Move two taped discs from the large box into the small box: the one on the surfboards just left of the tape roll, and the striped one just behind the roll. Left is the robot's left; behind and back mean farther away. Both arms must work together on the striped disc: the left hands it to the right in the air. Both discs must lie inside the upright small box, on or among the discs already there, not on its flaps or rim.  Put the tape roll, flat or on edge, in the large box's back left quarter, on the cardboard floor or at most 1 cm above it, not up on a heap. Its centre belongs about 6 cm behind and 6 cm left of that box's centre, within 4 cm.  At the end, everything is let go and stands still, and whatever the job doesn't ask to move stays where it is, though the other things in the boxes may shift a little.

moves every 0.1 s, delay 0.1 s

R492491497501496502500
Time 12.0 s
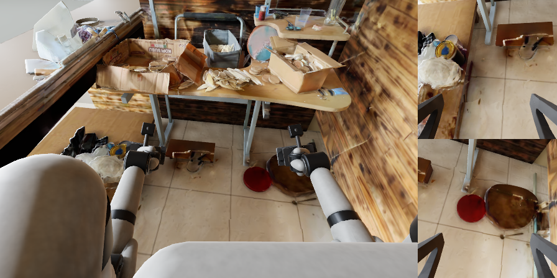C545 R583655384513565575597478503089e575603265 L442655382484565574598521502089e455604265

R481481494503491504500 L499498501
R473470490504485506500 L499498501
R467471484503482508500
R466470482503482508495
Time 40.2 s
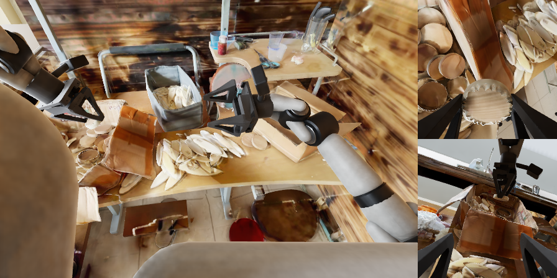C546 R499573341401500485486467593068e591593270 L434585346549585518585457470048e413517261

L537492495501501480490
L537493496501501480490
L522497498500500488490
L523498497500500488490
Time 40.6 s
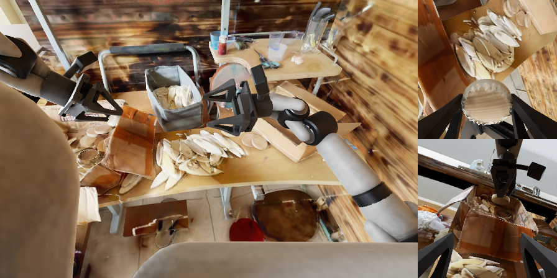C546 R498573341401500484485466593068e591594271 L448581344569570518571437469048e413517259

L531494498501500483490
L523497497500501488490
L522497497500501488490
L531493498501500483490
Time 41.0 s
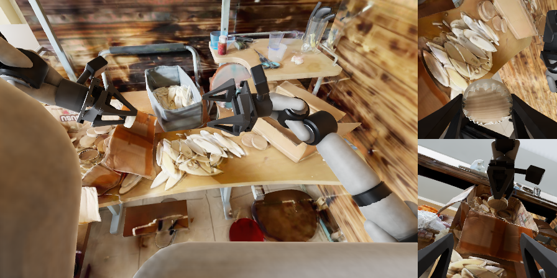C546 R498573341401500484485466593068e591593271 L457580343580557518559426469048e412518259

L524496498500500487490
L523498497500501488490
L530494498501501484490
L523495498501500488490
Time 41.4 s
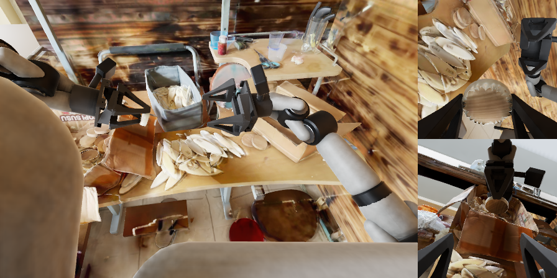C546 R498573341401500484485466593068e591593271 L467577342589541518545417468048e412519259

L524498496500500487490
L527494499501500484490
L524495497500501487490
L520498498500501490490
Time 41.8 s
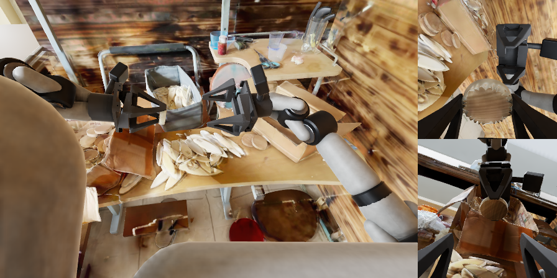C546 R498573341401500484485466593068e591593271 L477576341595524518529410467048e412522260

L519495499501500490490
L519495499500500490490
L515498498500501491490
L512497500501501493490
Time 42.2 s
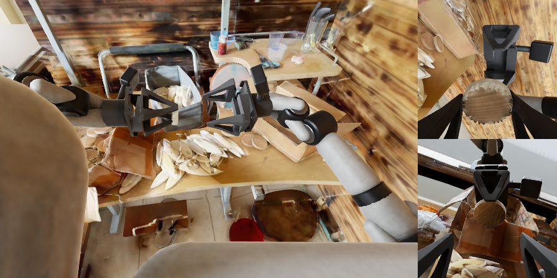C546 R498573341401500484485466593068e591593271 L484575340598512517518407467048e412524261

L508498500500500496490
L507498500500500496490
L507498501500500496490
L509499500500500495490
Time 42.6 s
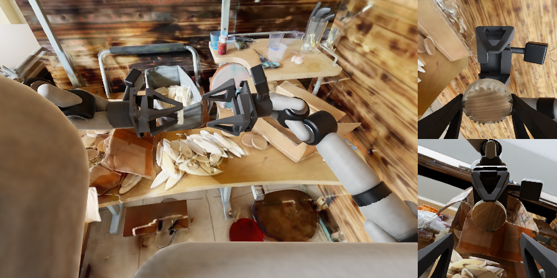C546 R498573341401500484485466593068e591593271 L487574340598507517513407467048e412525262

L510498499500500494490
L509498499500500495490
L505498500500500497490
L503498501
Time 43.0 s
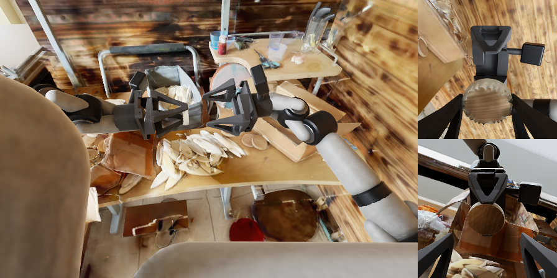C546 R498573341401500484485466593068e591593271 L489574339599503517508406467048e412527263

L501499501
L501499501
L501499501
L501498501
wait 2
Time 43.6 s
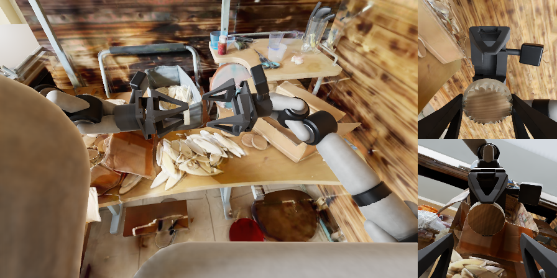C546 R498573341401500484485466593068e591594271 L490573339599502517507406467048e412527263

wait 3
R490501498
R483501496
R482500496
R491498502
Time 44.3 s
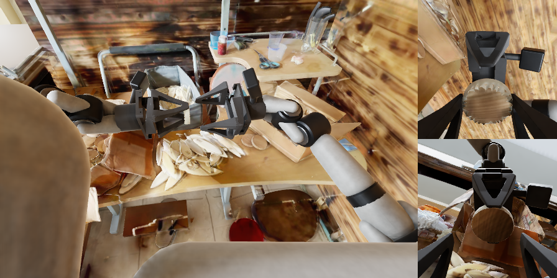C546 R494574339402500482483466592068e589594271 L490573339599501517507406467048e412527263

R493498502
R491499501
R490500500
R493499501
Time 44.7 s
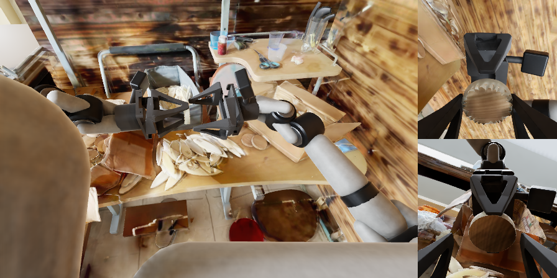C546 R490574338402500482483465592068e588595272 L490573339599501517507406467048e412527263

R494498502
R493499502
R492499502
R495499503
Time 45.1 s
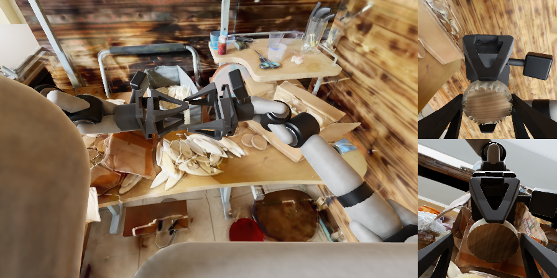C546 R488574337402500482483465592068e586595273 L490573339599501517507406467048e412527263

R498499503499502500460
R500499503499502500460
R500500502500502500460
R500501501500501500460
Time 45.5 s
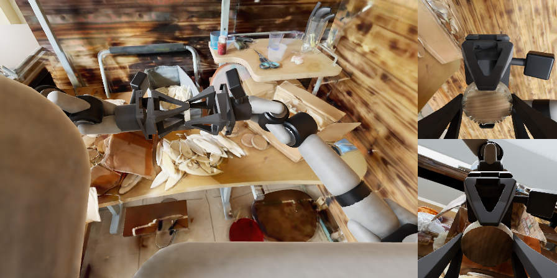C546 R487574338401500483484466593046e586595273 L490573339599501517507406467048e412527263

R500501501500501500460
R500500501500501500460
hold
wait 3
L500501500500500500517
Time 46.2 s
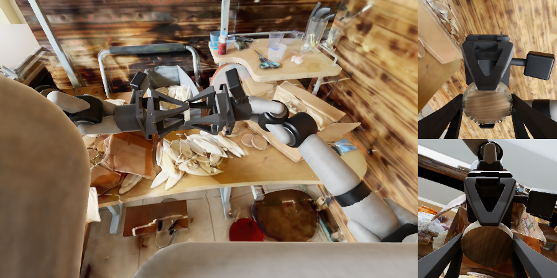C546 R487574338401500483484466593046e586595273 L490573339599501517507406467048e412527263

L500501500500500500517
L500500500500500500516
hold
hold
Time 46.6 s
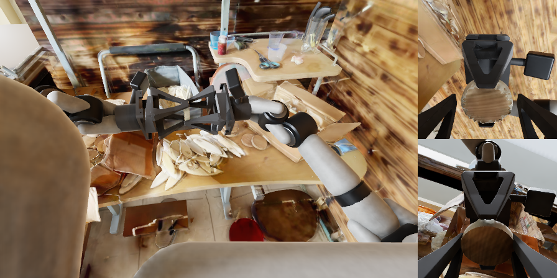C546 R487574339401500484485466593046e586595273 L490573339599501517507406467062e412527263

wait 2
R512500502499500499490 L487500498
R524501505499501497490 L473501496
R530503508498504491490 L462506497498498507500
R528506507496506486490 L458508499495496514500
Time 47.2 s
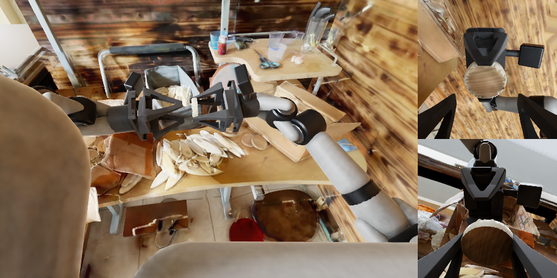C546 R492573341401503487486467593046e589593272 L485573338599500516505406467063e412526261

R518503504498504489490 L472504500497497512500
R520501508499505489490 L472503502497497513500
R523501510497507487490 L467507500495497516500
R520500509499506489490 L472505501497497512500
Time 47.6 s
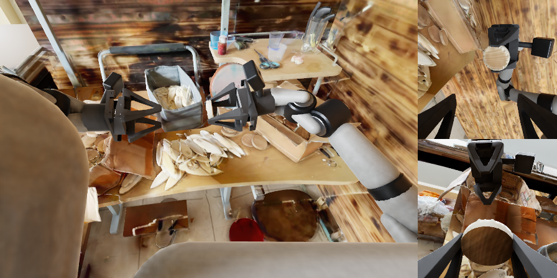C546 R501575342402519492487474596046e597587271 L473576337597517519521406474063e412521258

R519501507499506489490e520476502 L471503502497497512500
R523503508497507487490e523471501 L467507500494497515500
R520502508498506489490 L472505501496497513500
R520499509499506489490 L472503501497497513500
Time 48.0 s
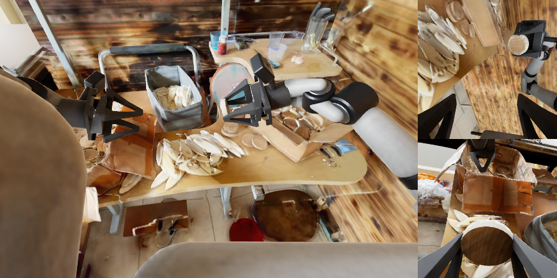C546 R510576346406535500492479598046e605578272 L462578337592534520538409481063e412518256

R523501509497507486490 L466507500495497516500
R520500508498506489490 L471505502497497512500
R520497509499506489490 L472503501497498512500
R524501508498507487490e513466502 L466507499495497515500
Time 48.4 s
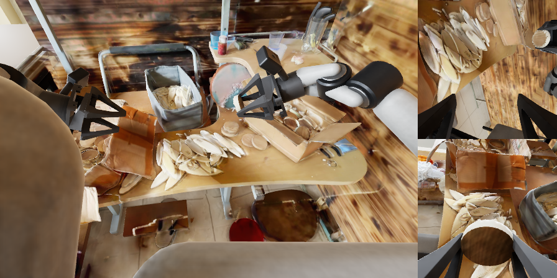C546 R518577348413550506497484599046e610570273 L451580337584550521553416487063e412516255

R520501508499505490490e512469502 L472504502497497512500
R521499509499505489490 L473503501496498512500
R524502510497507486490 L467506499494497515500
R520502508497506489490 L473504502497497512500
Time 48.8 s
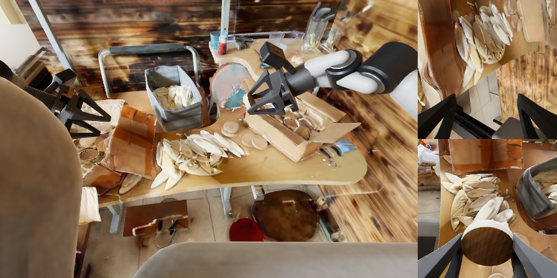C546 R525577351423563510503487599046e613560273 L440583337573565519567426495063e412516256

R521498509499506489490 L474503501497498512500
R525502508497507486490e503470503 L468506500495498515500
R521501507497505489490e503473502 L472503501496497512500
R520497508499505490490 L474503501497498511500
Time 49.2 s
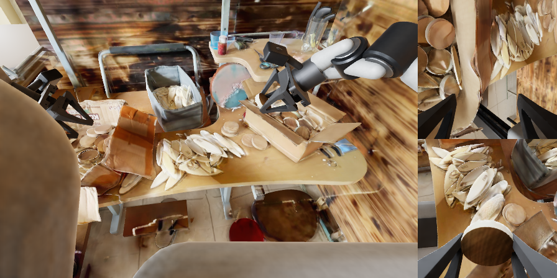C546 R534578354435575514510490599046e614551275 L428585337560578517579439501063e413516258

R524500509498506487490 L468506500496498514500
R521501507497505489490 L469505500496497513500
R522498508498506488490 L470507500495497513500
R525500509497507486490 L467510500495497515500
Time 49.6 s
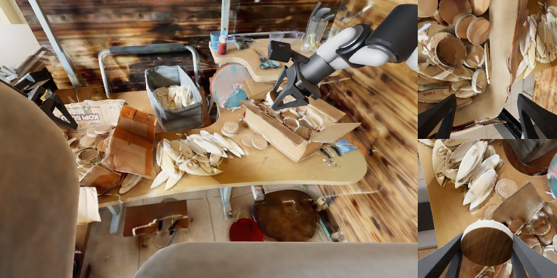C546 R542579357449585516516491598046e614543276 L417587337546588514588453507063e413517260

R519499507497505490490 L475508500497498511500
R519496508498505490490 L477510499496498512500
R525499509497506485490 L472514499494497516500
R530500511496508483490 L471520499493497518500
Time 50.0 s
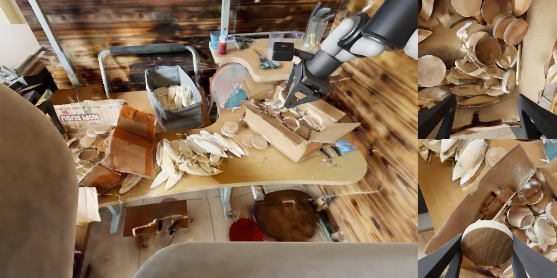C546 R552580360467593516524492597046e612537278 L406592337529595510595470512063e413519263

R528497512497508484490 L476523498493497518500
R515496507499505491490 L488514499496498510500e507500510
R512500505499503494490 L491512502498498508500e507499510
R515506505499502494490 L488509505499498509500
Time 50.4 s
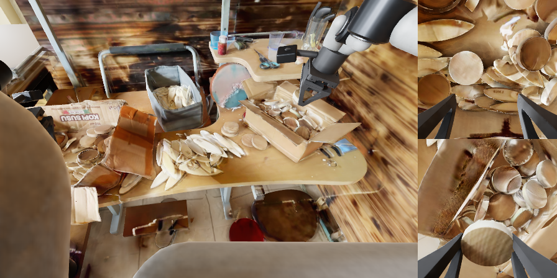C546 R562581363486598515531491594046e609531281 L398601334509600501598491518063e415522268

R516507506498503494490 L486512503498498510500
R513506504498502496490 L491513500497499507500
R506501503 L494507500499499504500
R505503501e499494499 L496507500e505497505
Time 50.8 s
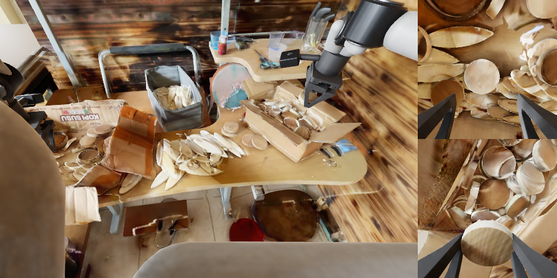C546 R568583365493599513534490593046e608530282 L394604336498600499598502520063e416523271

R505506501e500495499 L496508500e505497505
R506505503 L498505503
R507503503 L499502506
R507505503 L497504502
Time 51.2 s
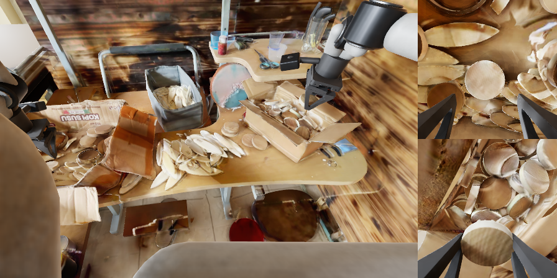C546 R568585365493599512533491594046e608529282 L393608335498600498598503520063e418523272

R508505503 L497505501
R507506503 L497506500
R505503502 L498504500
R503501502 L498501500e504497503
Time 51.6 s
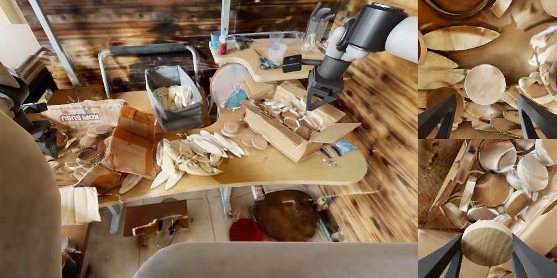C546 R570587365493599512533491594046e608530281 L393610335498600498598503520063e418523273

R502500502 L498499501e504497503
R502500502 L499497503
R502500502 L499497504
R502500501 L498498501
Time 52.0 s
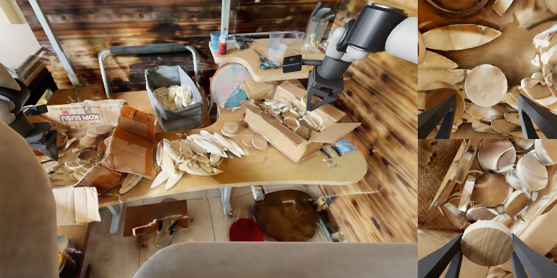C546 R570587365493599512533491594046e608530281 L393611335498600498598503520063e418523273

L498499500
hold
hold
hold
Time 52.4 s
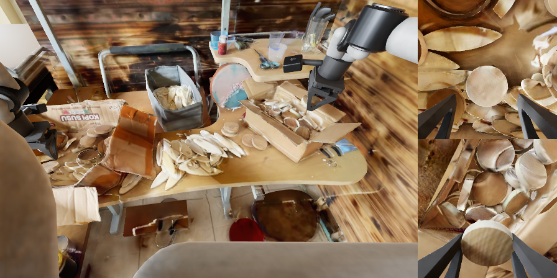C546 R571587366493599512533491594046e608530281 L393610335497600498598503520063e418523273

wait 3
R499511498 L500507499
R499522496 L500515497
R498528494 L500516498
R496526493 L500516496
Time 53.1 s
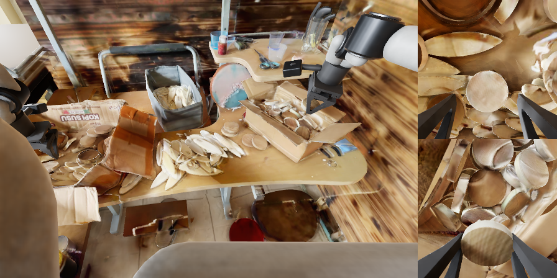C546 R572591366494599514534489593046e608532281 L392612336497600500598503520063e418523273

R496521495 L500513498
R496517497 L500512498
R497510498499500500514 L500508499499500501460
R496504498499500500513 L500505499499500501460
